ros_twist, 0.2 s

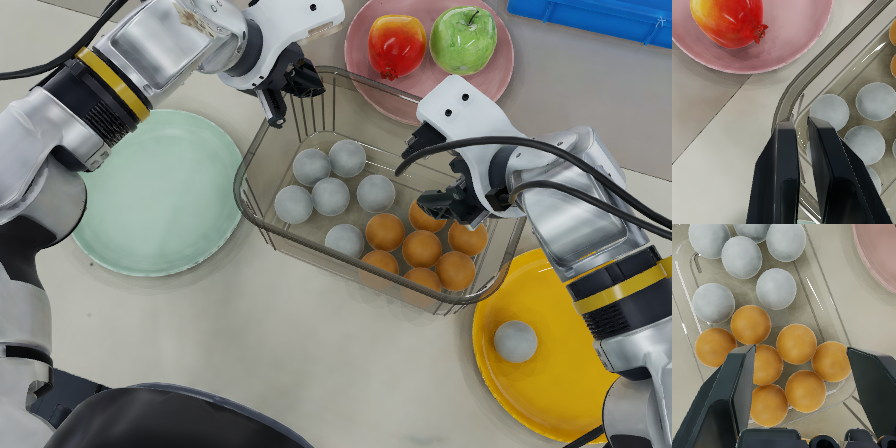R 355 -48 111, 20 47 -86, 91 -42 -2, 51. L 414 97 122, 39 -46 -80, -75 -66 1, 7. Camera 68 -43 695, 35 12 -93, 33 -94 0

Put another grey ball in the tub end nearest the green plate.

right_twist: {linear: {x: -0.052, y: -0.151, z: 0.115}, angular: {x: 0.13, y: -0.04, z: 0.45}}
right_gripper: {position: 0.052}
left_twist: {linear: {x: 0.000, y: 0.000, z: 0.000}, angular: {x: 0.00, y: 0.00, z: 0.00}}
left_gripper: {position: 0.000}
